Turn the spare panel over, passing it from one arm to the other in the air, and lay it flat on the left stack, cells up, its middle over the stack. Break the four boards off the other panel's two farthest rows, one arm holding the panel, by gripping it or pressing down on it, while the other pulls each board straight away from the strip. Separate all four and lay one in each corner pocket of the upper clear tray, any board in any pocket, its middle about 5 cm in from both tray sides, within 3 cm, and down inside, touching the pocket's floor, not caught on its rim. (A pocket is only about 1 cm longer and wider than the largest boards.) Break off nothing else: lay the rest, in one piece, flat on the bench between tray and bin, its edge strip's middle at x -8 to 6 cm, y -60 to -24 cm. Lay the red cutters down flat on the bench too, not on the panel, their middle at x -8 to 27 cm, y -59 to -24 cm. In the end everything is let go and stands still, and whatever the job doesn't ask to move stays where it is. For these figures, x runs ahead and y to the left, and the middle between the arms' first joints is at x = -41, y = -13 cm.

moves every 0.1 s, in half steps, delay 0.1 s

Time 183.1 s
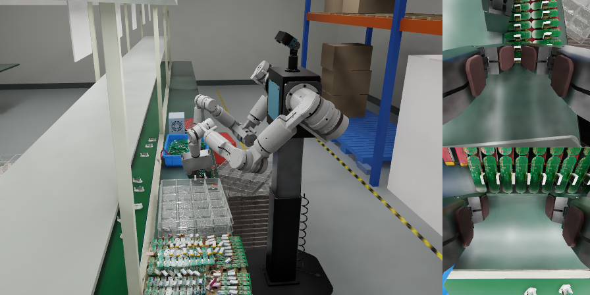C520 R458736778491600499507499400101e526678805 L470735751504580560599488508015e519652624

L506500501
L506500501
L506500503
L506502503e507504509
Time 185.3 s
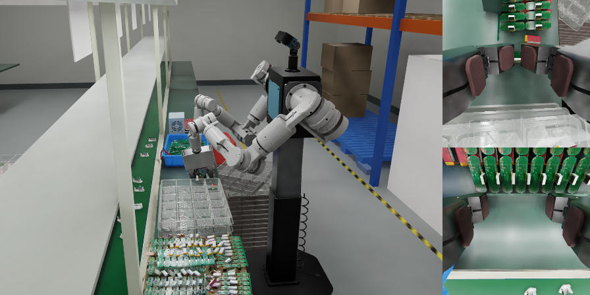C520 R458736778491600499507499400101e526678805 L473725740507585552599487509015e515647620

L494310463495504511500e451406474
L498416484497502506500e479456490
L496484496
hold
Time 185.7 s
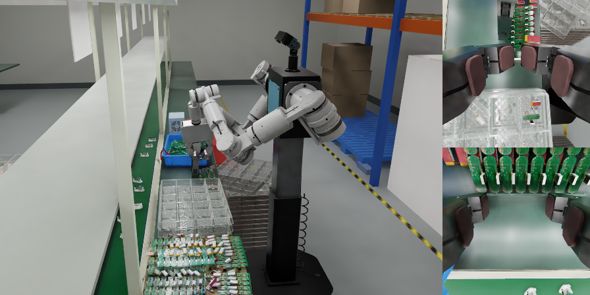C520 R458736778491600499507499400101e526678805 L471694735503586551599492508015e507632616

hold
hold
L487502487498496500500e500502496
L455502449492482499500e501504490
L417500396484464498500e500506484
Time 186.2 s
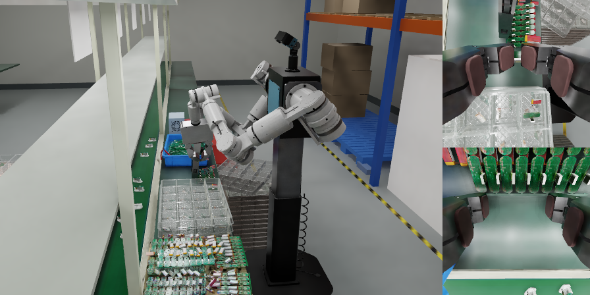C520 R458736778491600499507499400101e526678805 L469695732502587549599491511015e507632615

L389500343478446496500e501508476
L377496297477430493500e501508472
L388492260475420491500e504510468
L411490233475412489500e504508468
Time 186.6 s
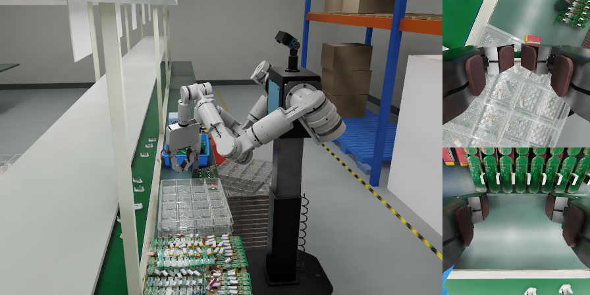C520 R458736778491600499507499400101e526678805 L445695694488594530583493555015e507634610

L450486223475408487500e504510468
L487484235479408486500e505508470
L520484267483414486500e505508474
L541486311485426488500e504508478
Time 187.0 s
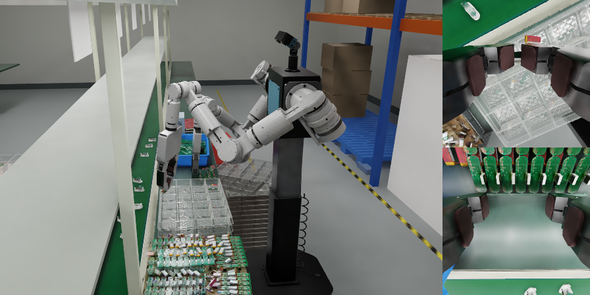C520 R458736778491600499507499400101e526678805 L437692635486599502527501596015e508635604

L547490364489444491500e504506484
L531494423495468493500e503504490
L511496473498488498500e500500496
hold
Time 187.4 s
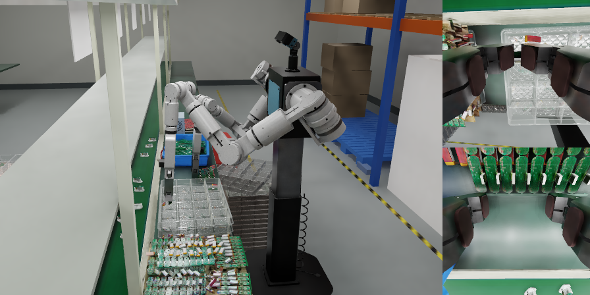C520 R458736778491600499507499400101e526678805 L445690610493599492492508599015e508637601

hold
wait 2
L500518496e505510492
L501550492500498500500e516532484
L503556490e518534484
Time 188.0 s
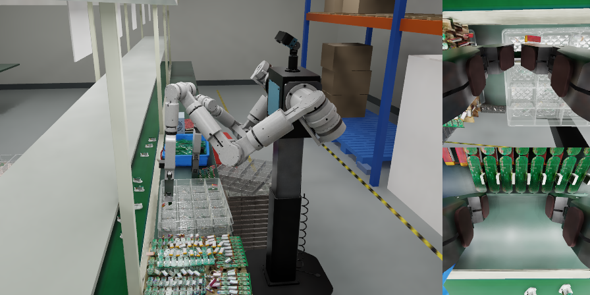C520 R458736778491600499507499400101e526678805 L445692609493599492491508599015e509638600

L505530494e509518491
L502506498
hold
hold
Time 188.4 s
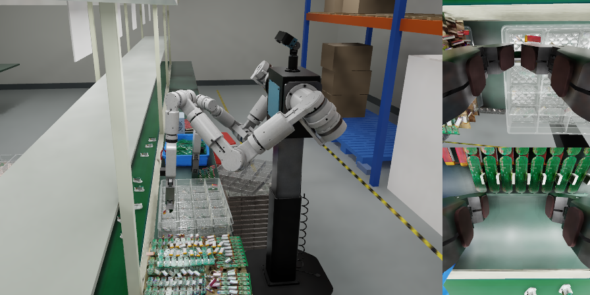C520 R458736778491600499507499400101e526678805 L445698608494599491491508599015e511643598

hold
L500524500e508514497
L500570500500498500500e523540494
L502578498e527544495
L506540499e512520497
L504510500
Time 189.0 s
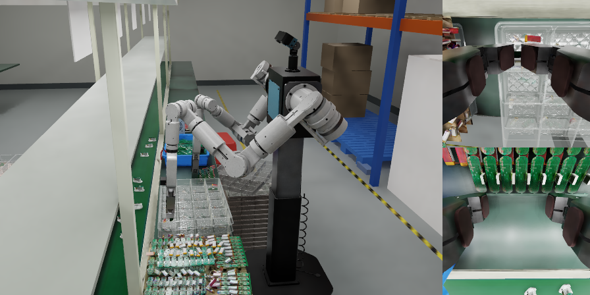C520 R458736778491600499507499400101e526678805 L445709608494599492490508599015e515648597

hold
hold
hold
L500498500500498500512
L500498498500498500512
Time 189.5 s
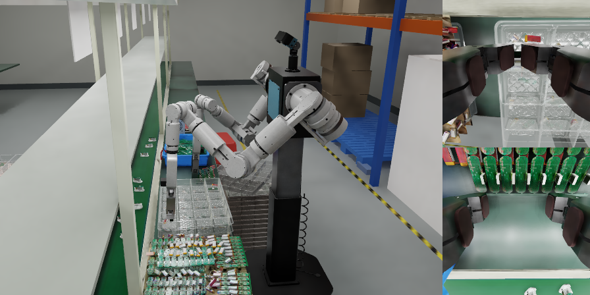C520 R458736778491600499507499400101e526678805 L445710608494599491490508599019e515648597

L500494500500500500505
L500488500
L500466500e485476490
L498444500e479462490
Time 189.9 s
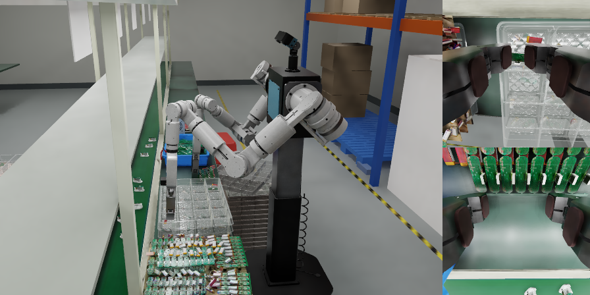C520 R458736778491600499507499400101e526678805 L445708608494599491489508599029e514647597

L496414498500500500507
L498396500500500500508
L496436500
L496482500
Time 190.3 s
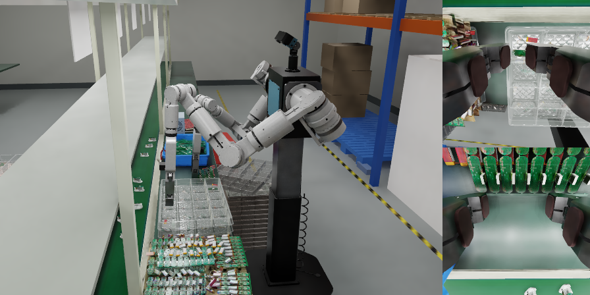C520 R458736778491600499507499400101e526678805 L445691608494599491490509599035e509637597

hold
hold
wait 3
L492502519502506502500e500500504
L476510572505528507500e501504512
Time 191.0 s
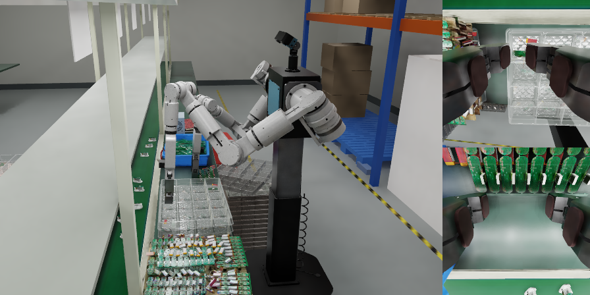C520 R458736778491600499507499400101e526678805 L445690608493599491490508599035e508636597

L465516639511556509500e500506520
L471520706515576514500e501506530
L498522757518590516500e502510536
L538522792523600515500e503510543
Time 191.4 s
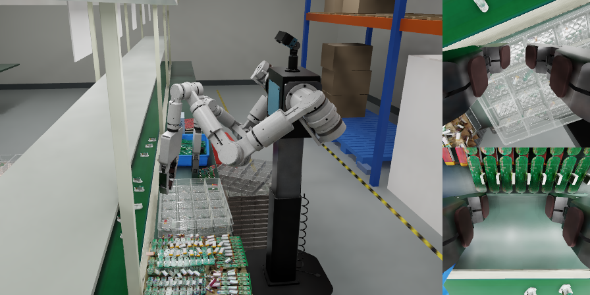C520 R458736778491600499507499400101e526678805 L439693644484598507536500593035e508637602

L587516805527602513500e505510545
L629508790529596513500e507510545
L655502757527586511500e508510541
L662498709525572507500e506506537
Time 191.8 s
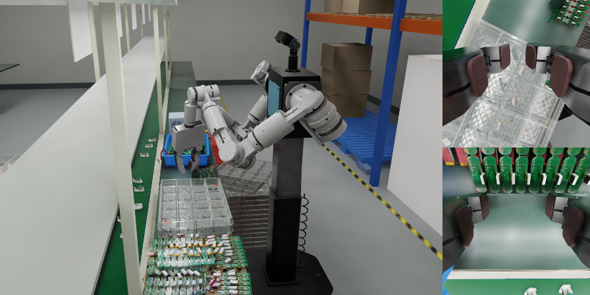C520 R458736778491600499507499400101e526678805 L459696708490592538590492542035e509639611

L637494648520554504500e505506527
L584496580512530501500e504502517
L531498528504510500500e501502506
L506500503
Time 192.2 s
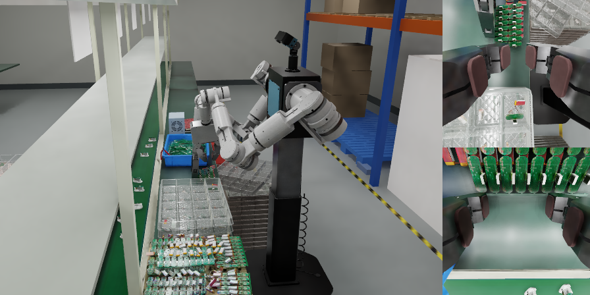C520 R458736778491600499507499400101e526678805 L483695736503586551599491509035e510640616

hold
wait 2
L498518516504500498500e508514503
L491562547513500495500e525546509
L486616573519498494500e549576515
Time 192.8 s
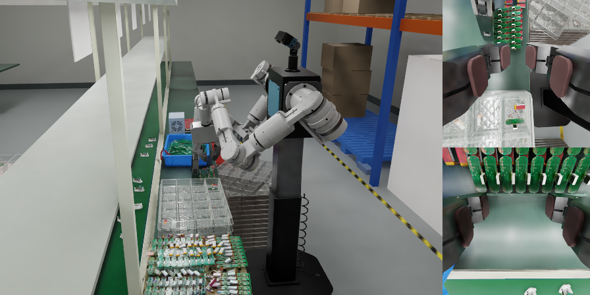C520 R458736778491600499507499400101e526678805 L482698739504585553599491508035e512643617

L491652578519496494500e562588519
L503648561515496496500e562578519
L508602535508498499500e545550513
L509544511e517518506
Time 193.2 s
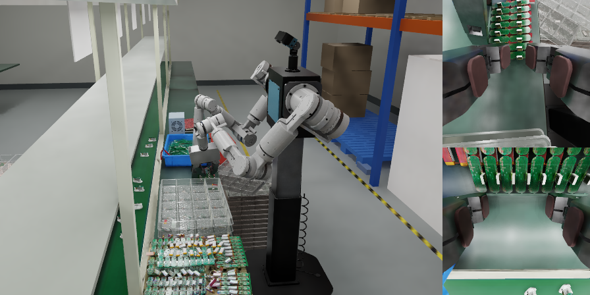C520 R458736778491600499507499400101e526678805 L480726753504577563599488508035e523658620

L504508500
hold
hold
hold
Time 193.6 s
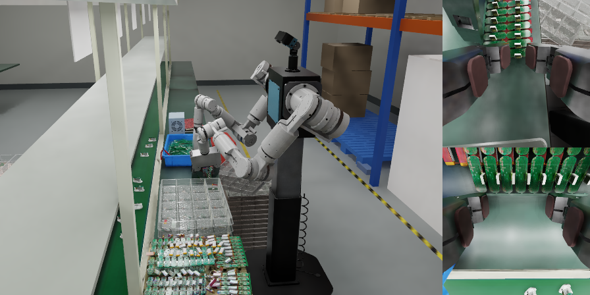C520 R458736778491600499507499400101e526678805 L481729754504577564599488508035e525660620

L499504506
L499508510
L499506506
L499506506
L499508508
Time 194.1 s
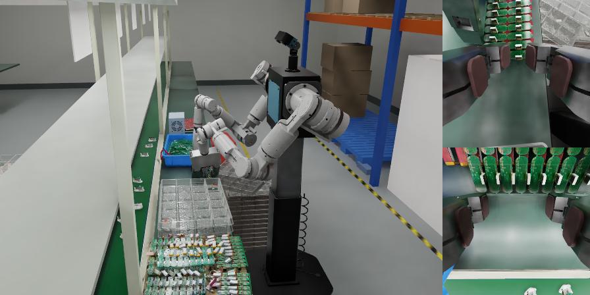C520 R458736778491600499507499400101e526678805 L481730756504577564599488508035e525660622

L499506506e508504515
L500504504500500500495e509506513
L501506506500500498495
L502504502
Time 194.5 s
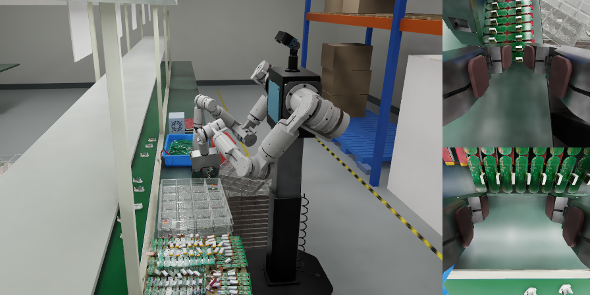C520 R458736778491600499507499400101e526678805 L481731757504577564599488508030e526660624

L500502502500500500492
L500502502500500500493
L502502502500500500496
L500502502500500500495
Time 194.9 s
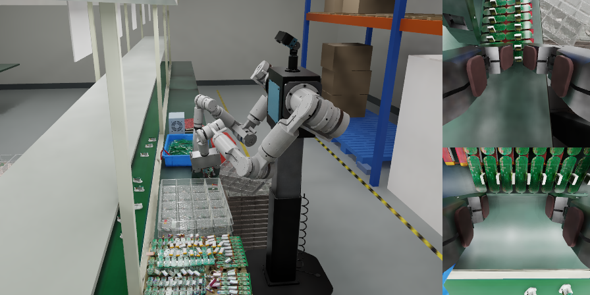C520 R458736778491600499507499400101e526678805 L481732757505577564599487508018e526660624

hold
hold
hold
hold
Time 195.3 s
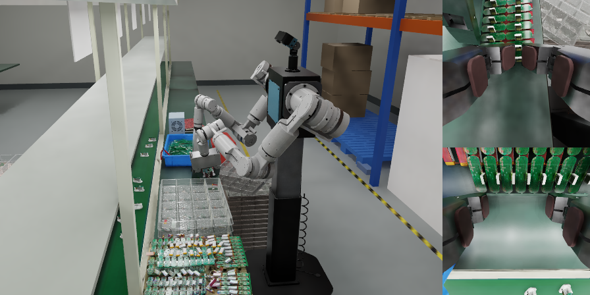C520 R458736778491600499507499400101e526678805 L481732757505577564599487508016e526660625

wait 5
L502500500
L504500500
L506500501
L506502501
L504502500
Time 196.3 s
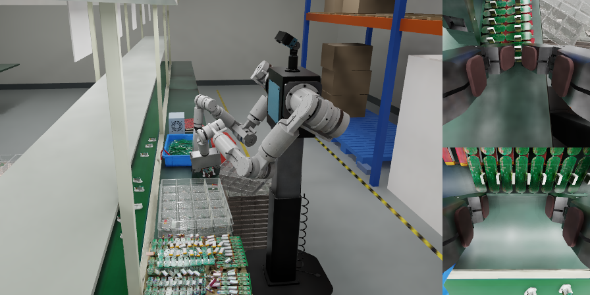C520 R458736778491600499507499400101e526678805 L481732758505577564599488508016e527660625

L504500500
L504500500
L506500501
L506500501e510510503
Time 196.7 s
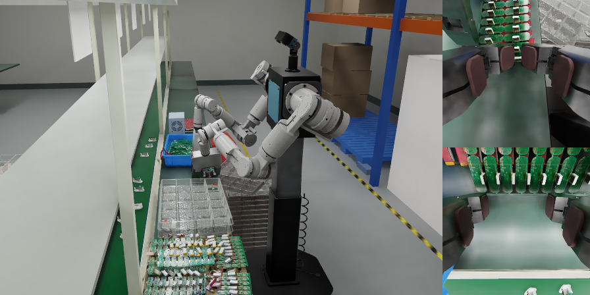C520 R458736778491600499507499400101e526678805 L482732758505577564599487508016e527661625

Le510508505
L504500500
L504500500
L504500500
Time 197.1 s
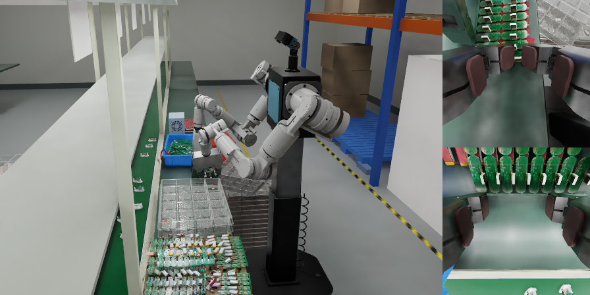C520 R458736778491600499507499400101e526678805 L483732758505577564599487508016e528662625

hold
hold
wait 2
L502498480494500499500e495498491
L506494444486500498500e484490480
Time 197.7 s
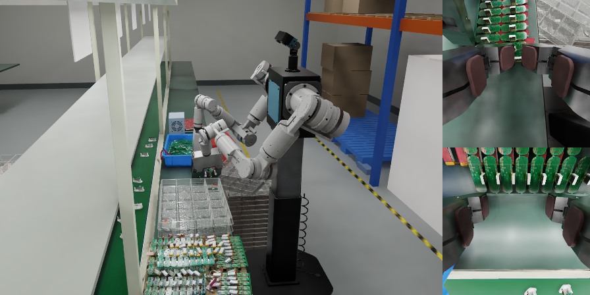C520 R458736778491600499507499400101e526678805 L484732757505577563599487508016e528662625

L505492440484500500500e480488478
L499496470492500501500e489492489
L499498494
hold
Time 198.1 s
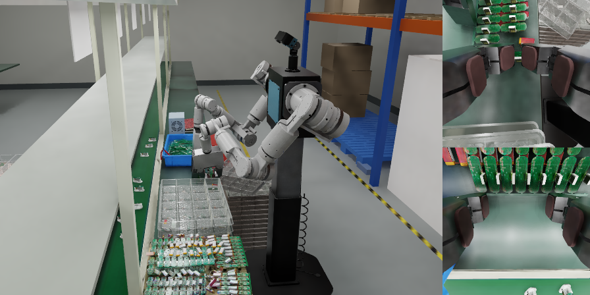C520 R458736778491600499507499400101e526678805 L485731749505582557599487509016e525659622

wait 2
L491452489e481480494
L485348458494500501500e436426481
L488282430487504507500e410382474
L493322439489506511500e432396478
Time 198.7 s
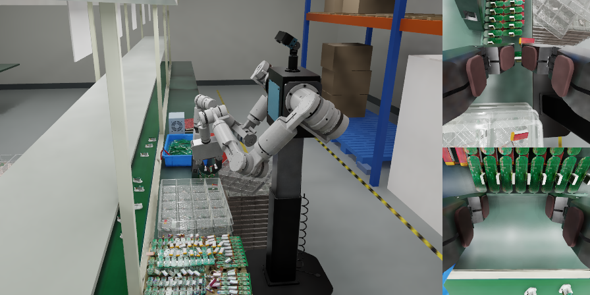C520 R458736778491600499507499400101e526678805 L484711742506585553599487509016e518652619

L493420475497502508500e471454489
L497486494
hold
hold
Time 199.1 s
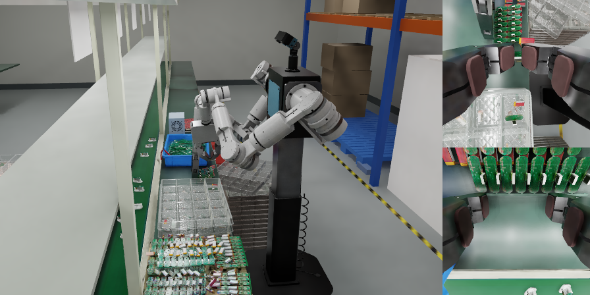C520 R458736778491600499507499400101e526678805 L483694736503586551599491508016e510640617

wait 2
L468506482493498505500e492486499
L387516433480488514500e478454498
L307510374467480523500e465420492
L275488332459474528500e463400492
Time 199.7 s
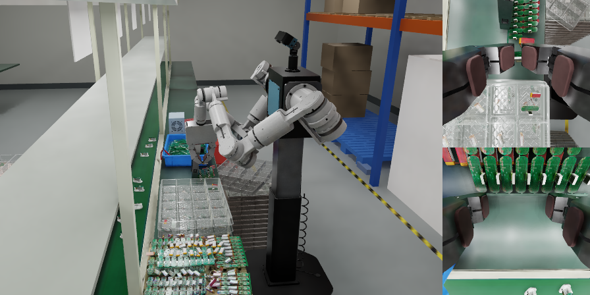C520 R458736778491600499507499400101e526678805 L467697726494591542599500514016e508634617

L303468331463474524500e470406495
L376464386478484516500e483436494
L451480454491494507500e494474499
L491494493
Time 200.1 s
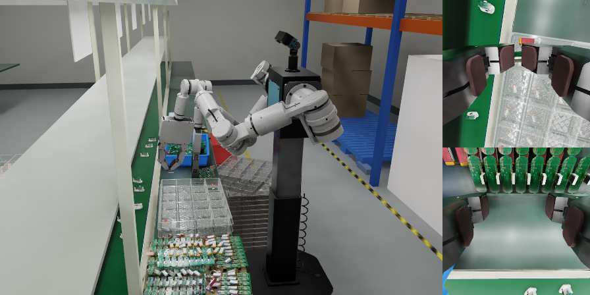C520 R458736778491600499507499400101e526678805 L432692697476595519595519527016e502619615

hold
hold
hold
L500516500e502508500
L498546504e506526499
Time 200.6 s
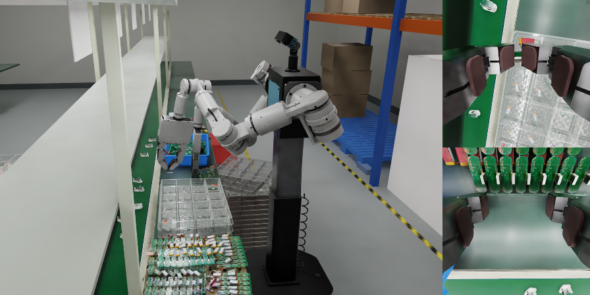C520 R458736778491600499507499400101e526678805 L432692697476595519594519527016e502619615

L500554504e506528499
L504528502e504514498
L502506500
hold
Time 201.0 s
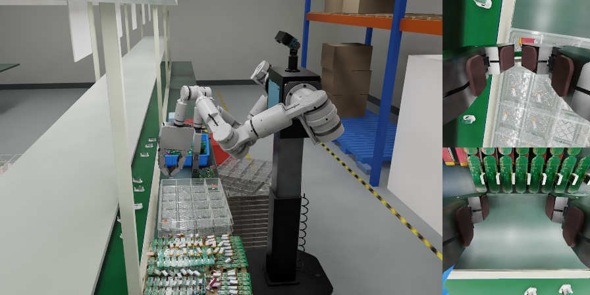C520 R458736778491600499507499400101e526678805 L432700698476595519595519527016e503623615

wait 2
L498526498e506518501
L494572497e516550504
L498582498500498498500e520556504
L504544498e510528503
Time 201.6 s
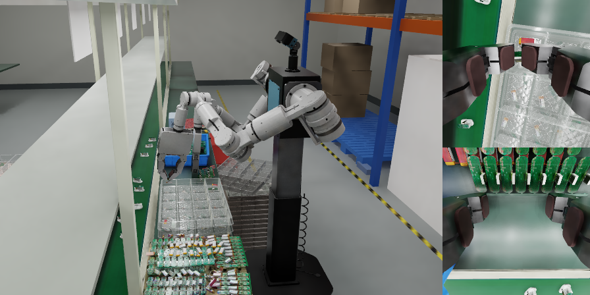C520 R458736778491600499507499400101e526678805 L431709697475595518594519527016e505628616

L504510500
hold
hold
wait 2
L500498500500500500511
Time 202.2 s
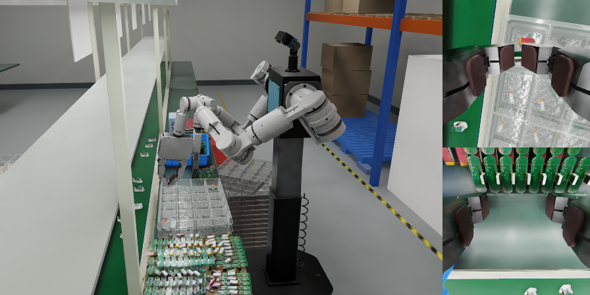C520 R458736778491600499507499400101e526678805 L431712697476595518594518528016e506631616

L500498498500500500511
L500494500500500500505
L500490500500500500505
L500468500e501496510
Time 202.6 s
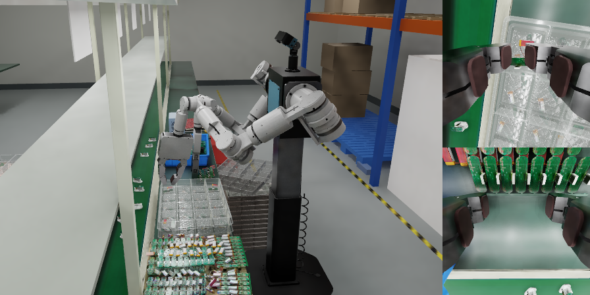C520 R458736778491600499507499400101e526678805 L431711697476595518594519527029e506630616

L500450500e496486514
L500428502500500500508
L498410502500500500508
L498442504
